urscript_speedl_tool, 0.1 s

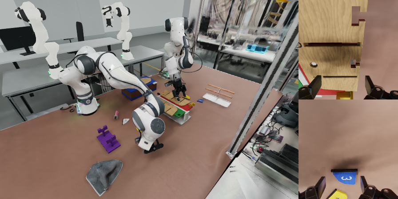R -39 746 600, -23 84 49, -91 0 -42, 66. L 279 661 955, 34 87 -35, 73 0 69, 78. Camera 775, 0 58 82, 100 0 0

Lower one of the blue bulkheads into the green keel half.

speedl(in_tool([0.013, 0.005, 0.037, -0.02, 0.02, -0.01]), a=5) # right
rq_move(56) # right
speedl(in_tool([0.000, 0.000, 0.000, 0.00, 0.00, 0.00]), a=5) # left
rq_move(21) # left
